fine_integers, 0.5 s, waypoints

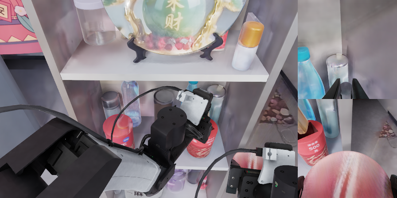R 322 -217 171, 90 -10 -43, -11 -99 1, 93. L 462 -114 231, 82 -58 -2, -58 -82 0, 13. Camera 53 2 625, 74 6 -67, 6 -100 -3
32191,-21719,17106,26013,-1295,16398,9256,46165,-11440,23095,18931,-6058,18502,1343

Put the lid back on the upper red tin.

32197,-21715,17110,26005,-1312,16398,8252,46391,-11364,22013,19063,-6077,18440,0
